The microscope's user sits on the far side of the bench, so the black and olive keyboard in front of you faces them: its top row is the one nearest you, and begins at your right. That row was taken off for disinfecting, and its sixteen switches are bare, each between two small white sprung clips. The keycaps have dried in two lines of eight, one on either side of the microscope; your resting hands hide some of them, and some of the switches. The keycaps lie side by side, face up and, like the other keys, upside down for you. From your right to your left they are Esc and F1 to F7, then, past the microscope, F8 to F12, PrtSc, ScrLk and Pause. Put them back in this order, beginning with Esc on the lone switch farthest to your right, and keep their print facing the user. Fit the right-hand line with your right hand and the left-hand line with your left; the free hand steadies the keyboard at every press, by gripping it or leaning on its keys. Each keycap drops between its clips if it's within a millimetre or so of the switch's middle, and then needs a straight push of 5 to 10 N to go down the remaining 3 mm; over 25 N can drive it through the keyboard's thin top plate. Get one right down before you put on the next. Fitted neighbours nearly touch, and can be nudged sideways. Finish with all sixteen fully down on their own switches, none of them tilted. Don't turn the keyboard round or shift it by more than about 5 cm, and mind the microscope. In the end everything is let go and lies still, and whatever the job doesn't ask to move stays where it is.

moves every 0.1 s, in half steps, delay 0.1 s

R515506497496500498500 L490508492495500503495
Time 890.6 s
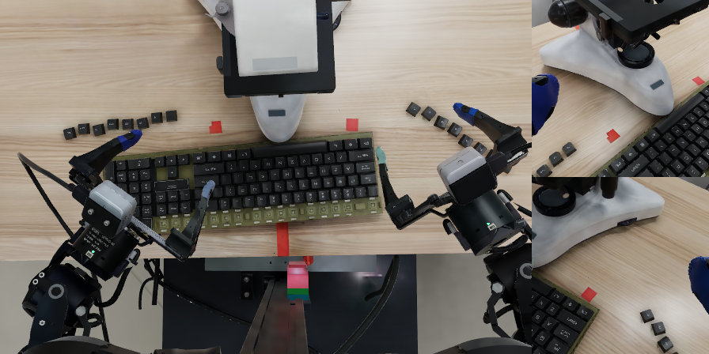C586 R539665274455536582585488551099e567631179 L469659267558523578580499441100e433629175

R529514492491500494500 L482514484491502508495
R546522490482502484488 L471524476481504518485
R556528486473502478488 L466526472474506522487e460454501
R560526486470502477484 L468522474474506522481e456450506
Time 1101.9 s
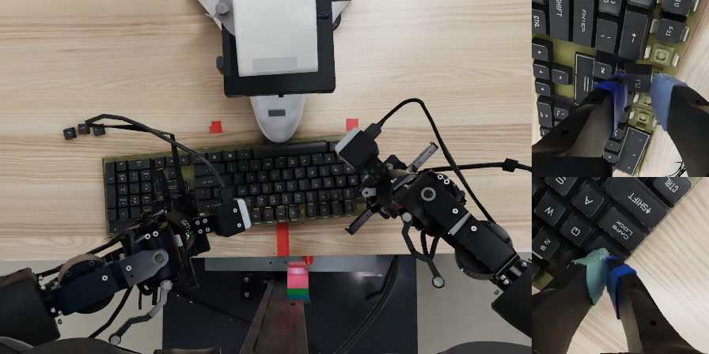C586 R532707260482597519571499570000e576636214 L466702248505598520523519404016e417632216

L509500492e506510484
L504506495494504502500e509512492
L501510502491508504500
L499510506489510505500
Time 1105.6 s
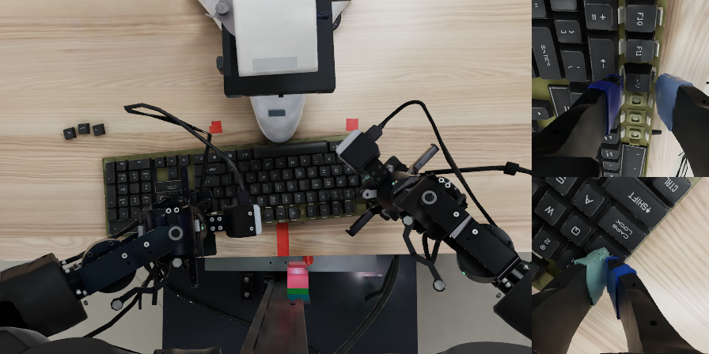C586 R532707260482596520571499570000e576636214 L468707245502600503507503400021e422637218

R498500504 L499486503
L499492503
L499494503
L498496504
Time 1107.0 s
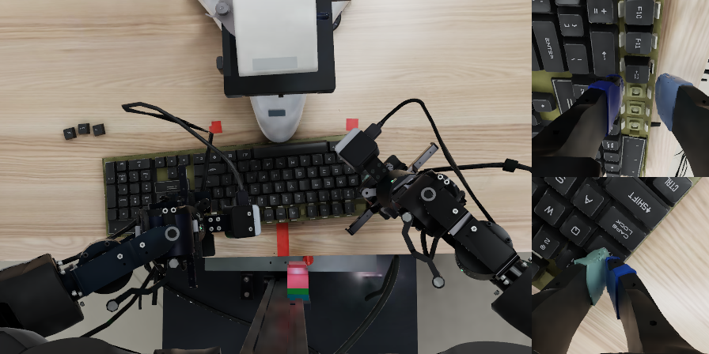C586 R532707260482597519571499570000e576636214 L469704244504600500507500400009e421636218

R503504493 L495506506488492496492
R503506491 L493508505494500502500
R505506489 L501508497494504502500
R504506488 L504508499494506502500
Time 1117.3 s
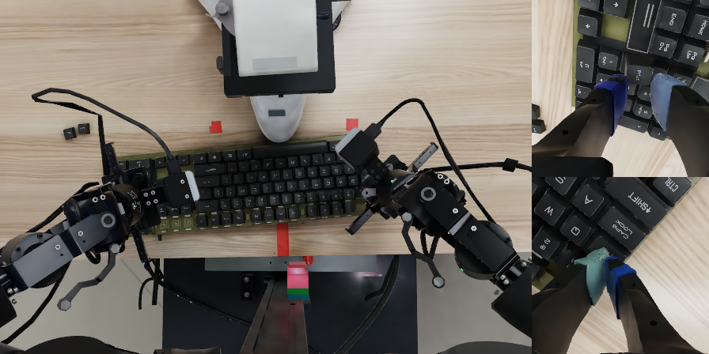C586 R532707260482597519571499570000e576636214 L450702256503598520524518405015e411622218

L537498470e508520480
L529496483
L524494489
L530496484502498496500
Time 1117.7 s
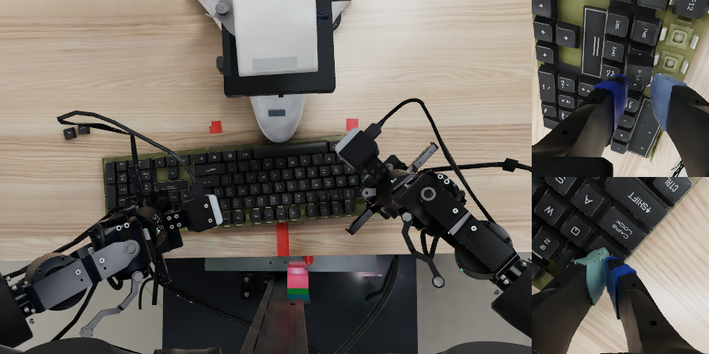C586 R532707260482597519571499570000e576636214 L457703249504598519523518404015e413625215

L523496484
L518498483
L515498487
L510498493
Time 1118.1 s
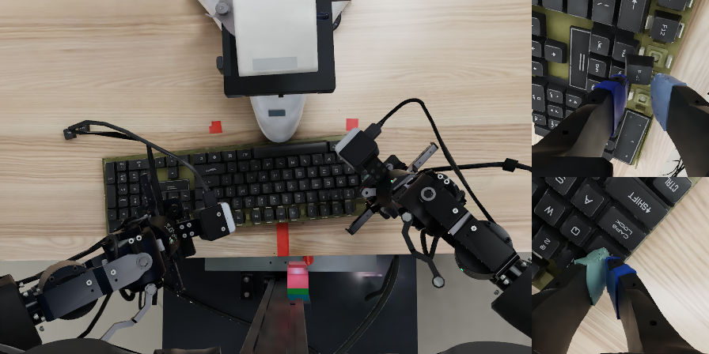C586 R532707260482597519571499570000e576636214 L461703247505598520524518405015e414628214

L502504496494506502500e505510494
L502510499491512504500e509514499
L501510504491512504500
L495510506489510505500
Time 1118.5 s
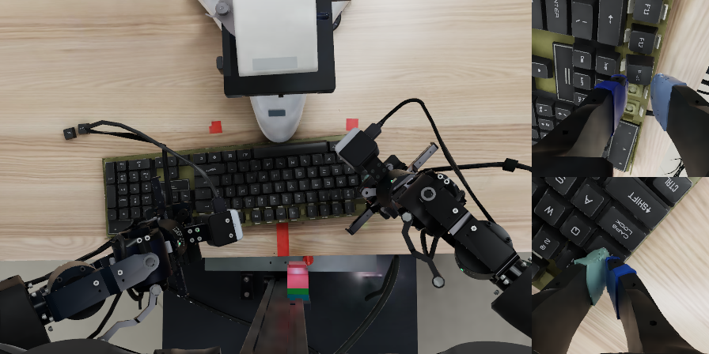C586 R532707260482597519571499570000e576636214 L463704244506599513517512402015e416630214

L495504511495504503500
L495500511
L495498506
L497498507
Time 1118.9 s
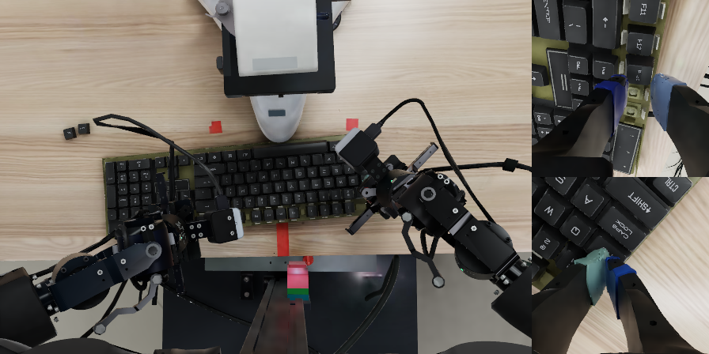C586 R532707260482597519571499570000e576636214 L463705245505599511515510402015e417631215

L497498507
L497498507
L496498505
L496498505
L498498504
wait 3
L496500498497496502500
L489498495493492505500
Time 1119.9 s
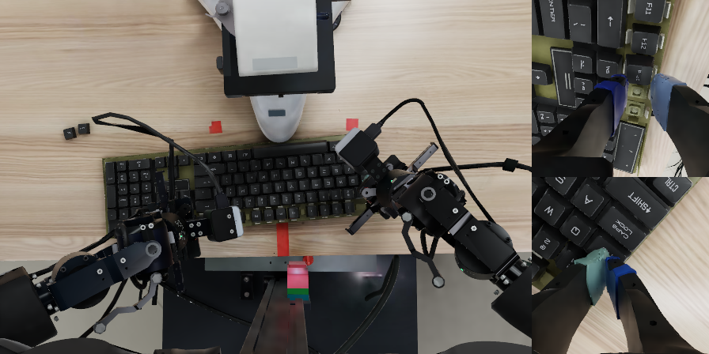C586 R532707260482597519571499570000e576636214 L463705245504599511515510402015e417631215

L493500497495496503500
hold
L499504498497502502500
L501506497494504502500
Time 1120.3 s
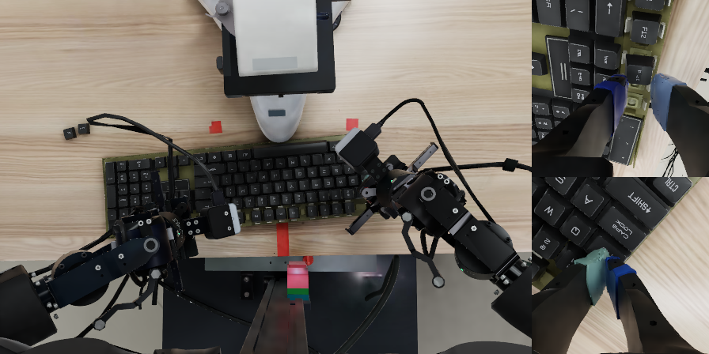C586 R532707260482597519571499570000e576636214 L461705245502600508517507402015e417631216

R501502497 L502506499496504501500
R501504494 L502506499496504501500
R503504493 L501506497
R505506489 L501504497496504501500
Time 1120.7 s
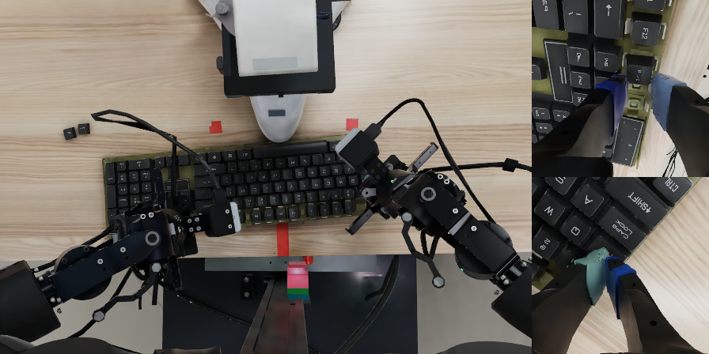C586 R532707260482596519571499570000e576636214 L461706245501600505515505401015e417632217

R504506488 L502506496
R504506488 L503506498
R504506488 L502506496
R504506488 L502506496
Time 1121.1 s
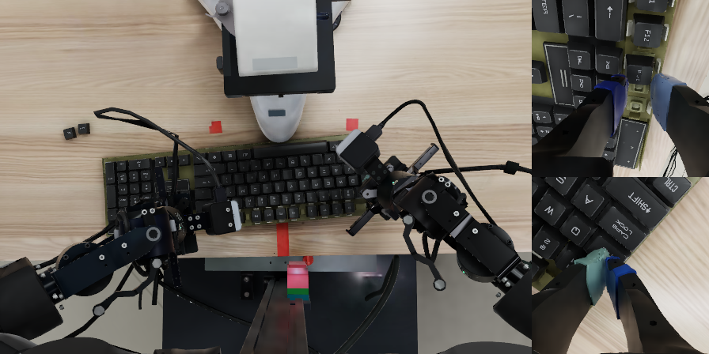C586 R532707260481596520571499570000e576636214 L461706245501600504514504401015e418632217

R504506488 L502504496498500501514
R504506488 L502504496500500500505
R504506488 L502502496
R504506488 L501502494
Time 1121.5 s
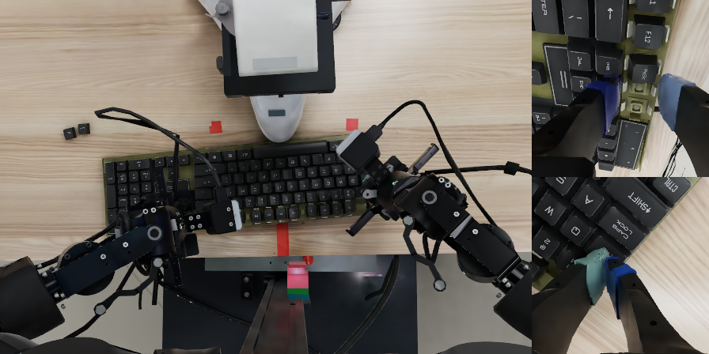C586 R532707260481596521571499570000e577636214 L461706245501600504514504401023e418632217

R502506489 L501502494
R502506489 L502502496
R505506489
R502504492 L499496498
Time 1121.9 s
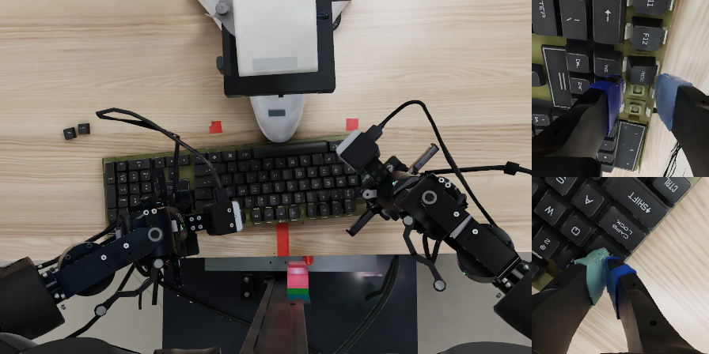C586 R532707260481596521571499570000e576636214 L462707245501600504514504401021e418632217

R501502497 L500492500
R500502500 L498488501
R499500503 L498484501
L498486504
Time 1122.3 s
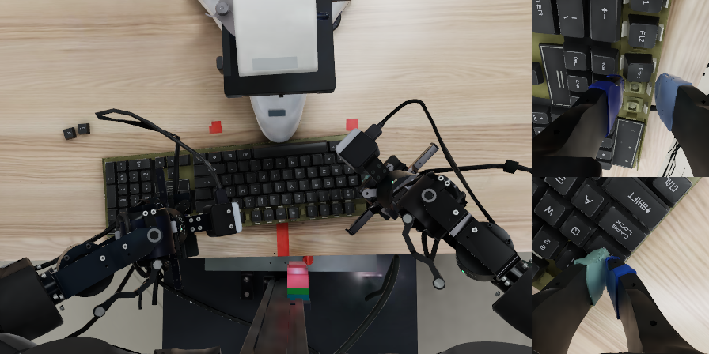C586 R532707260482596520571499570000e576636214 L461706244501600504514503401021e418632217

L499490506
L497494507
L497496507
L500496507
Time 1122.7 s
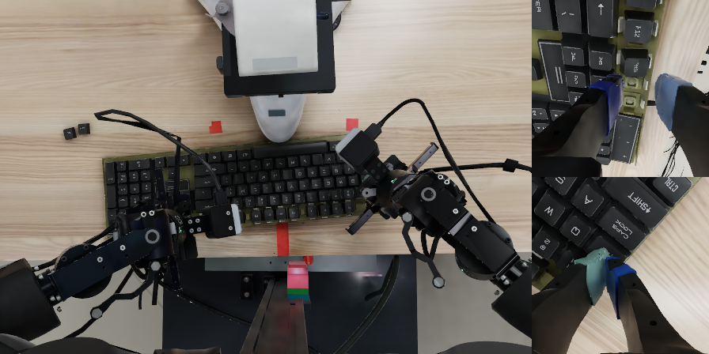C586 R532707260482597519571499570000e576636214 L461705244501600503513503401021e417631217

L500496507
L499496506
hold
hold
hold
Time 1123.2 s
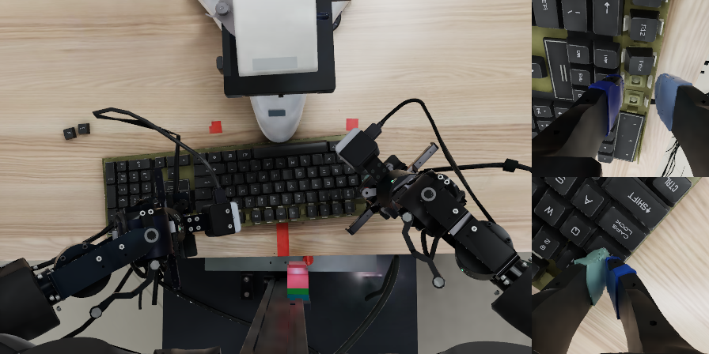C586 R532707260482597519571499570000e576636214 L461704245501600504514504401021e417631217

hold
R501502497 L504504499489502495480
R501504494 L509506499482504491480
R503504493 L502508506487504495492
R503506491 L502508503494504499500
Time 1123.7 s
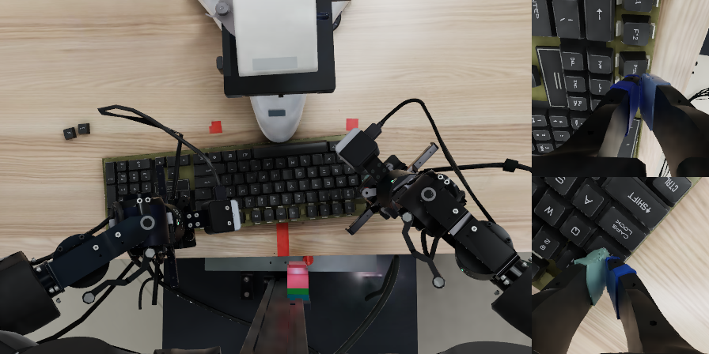C586 R532707260482596519571499570000e576636214 L462705245504600495511495401000e418632219

R504506488 L503508501496506501500
R505506487 L503508498494506502500
R505506487 L499510496494504502500
R504506488 L499512491
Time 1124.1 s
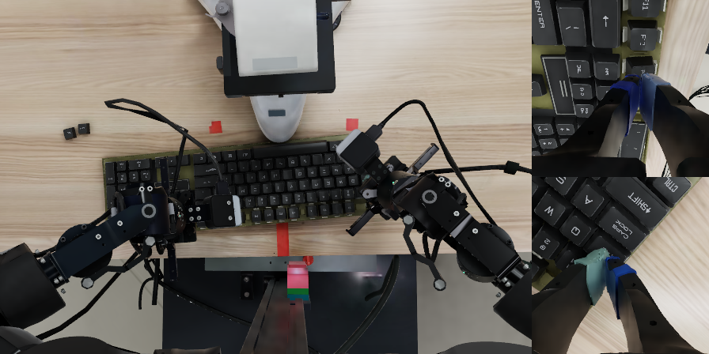C586 R532707260481596521571499570000e576636214 L462705245504600494509493401000e418632220

R504506488 L499512488
R504506488 L501512487
R504506488 L500512486
R504506488 L500512483
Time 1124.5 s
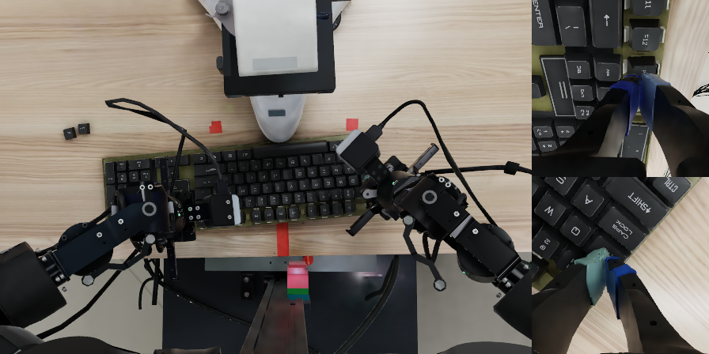C586 R532707260481596521571499570000e577636214 L462706245504600493508493401000e419633220

R504506488 L499510481
R504506488 L499510481
R504506488 L501510480
R504506488 L502508482
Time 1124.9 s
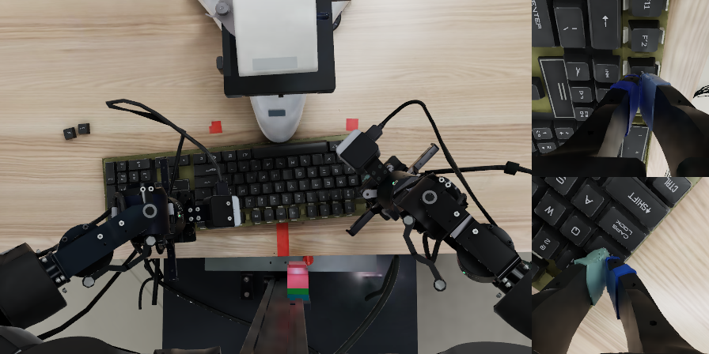C586 R532707260481596521571499570000e576636214 L462707245504600494508494401000e419633220

R502504492 L503506486
R501502494 L502504489
R499502498 L502504492
R498500504 L504504495
L503504493
L503504493
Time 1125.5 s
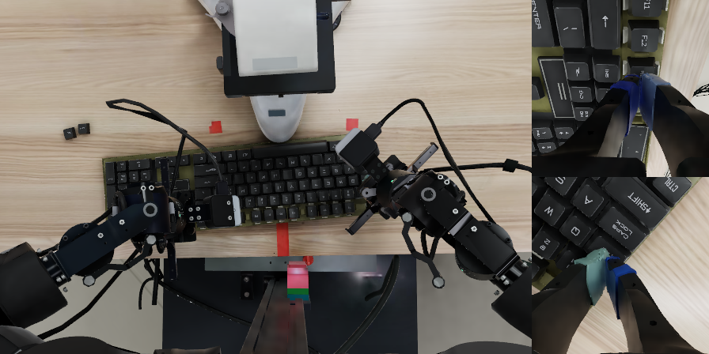C586 R532707260482597519571499570000e576636214 L462707245504600493508493401000e419633220

L503504493
L503504493
L503504493
L503504493
L501504494
L502502496
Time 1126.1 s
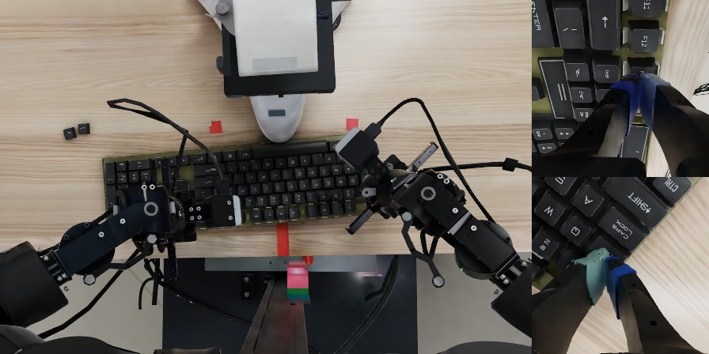C586 R532707260482597519571499570000e576636214 L462707245503600493508492401000e419633220

L502502496
L502502496
L502502496
L501502494
L502502496
L502502496
L502502496
L502502496
L501502494
L499488496
L499472498
L475470517501498502526
L450476541507498503526
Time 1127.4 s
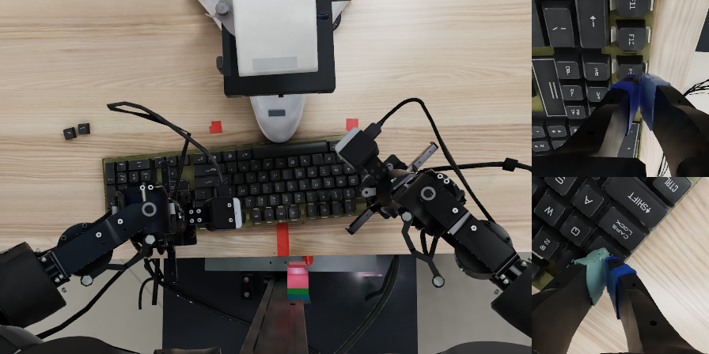C586 R532707260482597519571499570000e576636214 L461704244504599489508489401007e418631220

L435484557515492504519
L435490557517490503500
L436494551515490504500
L436494556516490506500
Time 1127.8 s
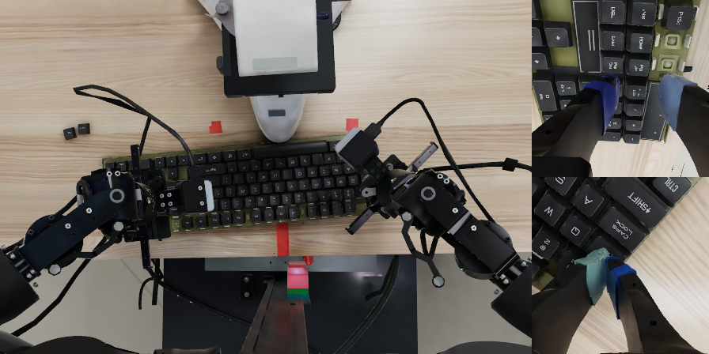C586 R532707260482597519571499570000e576636214 L452703251504600496512496401026e414626220

L436494558516490506500
L433494558516490506500
L434496559516488506500e491478511
L436496563516488506500e495482513
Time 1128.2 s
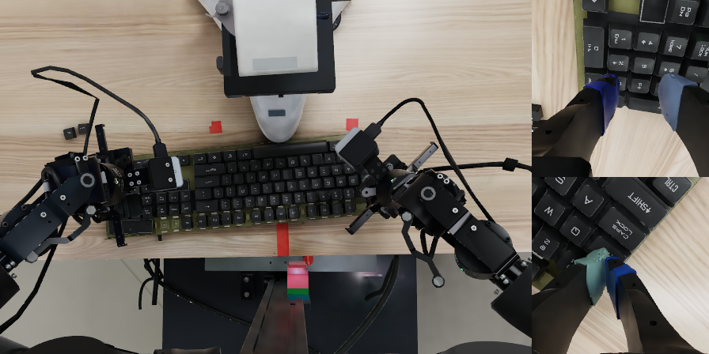C586 R532707260482597519571499570000e576636214 L441703261502600506518505402026e413623220

L435496561514490507500
L436498558514490507500
L441500559515490504500
L451500555514490503500
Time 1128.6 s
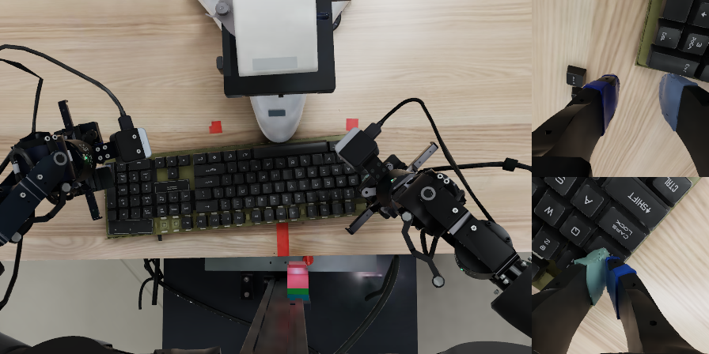C586 R532707260482597519571499570000e576636214 L429703271498599514524514404026e412622222

L466496543511492502500
L473498535507496503500
L476502533
L476504533
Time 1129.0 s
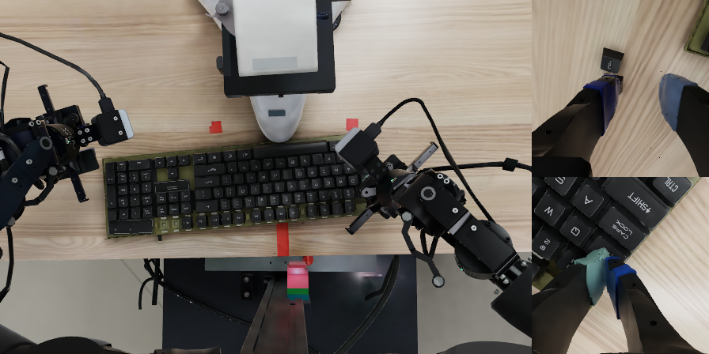C586 R532707260482597519571499570000e576636214 L423704278496598519527519406026e413623224

L476504526e505496521
L481502522e502494518
L484500516504498502500
L492500513
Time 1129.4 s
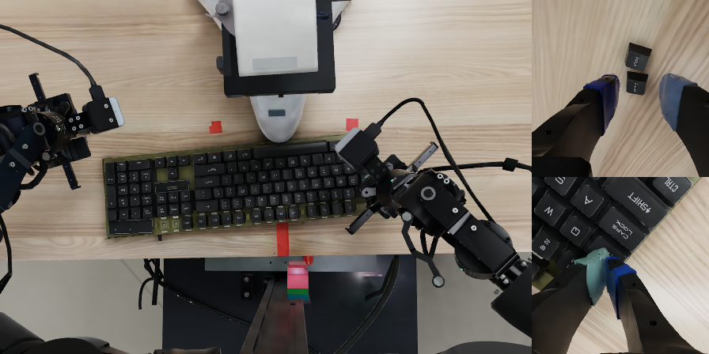C586 R532707260482597519571499570000e576636214 L420706282496598520528520406026e415624228

L496504508501506502500
L496510505497512502500
L497512502496514501500
L497508502497508499500
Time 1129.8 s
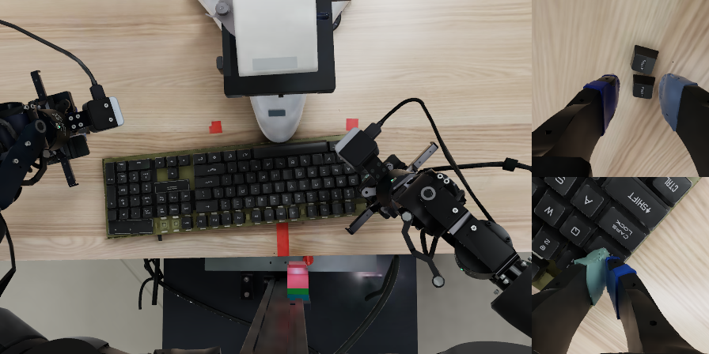C586 R532707260482597519571499570000e576636214 L420708283497598519522519404026e416624229

L495500503
L496496505
L499496506
L498498504
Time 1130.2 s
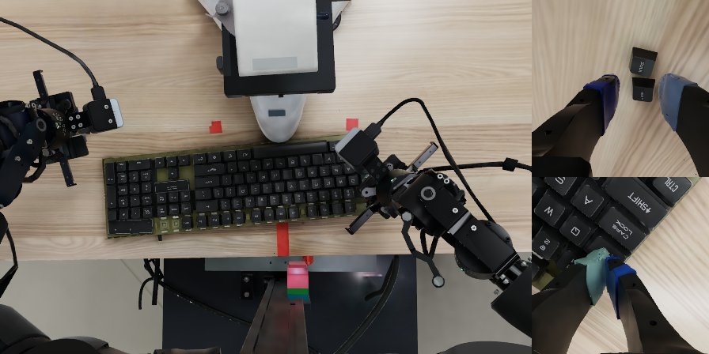C586 R532707260482597519571499570000e576636214 L419708283497598518521518404026e416625230

L498498504
hold
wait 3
L501510497496512501500
L501522497493522500500
